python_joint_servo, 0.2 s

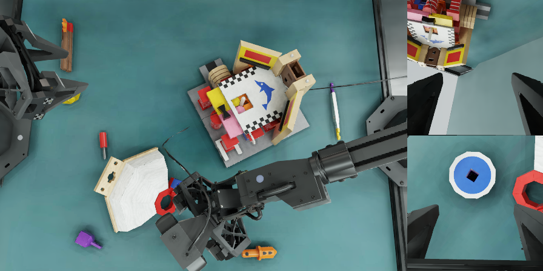R joints 18 19 8 15 36 -32, -188 12 88, -29 38 -88, 78 62 1, 70. L joints -1 -43 36 18 61 138, 47 206 280, 23 -58 -78, 83 54 -15, 62. Camera -158 14 784, 21 -3 -98, 0 -100 3
right.servo_j([0.311, 0.324, 0.138, 0.256, 0.620, -0.550])
right.gripper.move(0.070)
left.servo_j([-0.015, -0.743, 0.624, 0.315, 1.065, 2.415])
left.gripper.move(0.062)

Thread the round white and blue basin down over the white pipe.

right.servo_j([0.324, 0.355, 0.138, 0.269, 0.576, -0.554])
right.gripper.move(0.071)
left.gripper.move(0.061)
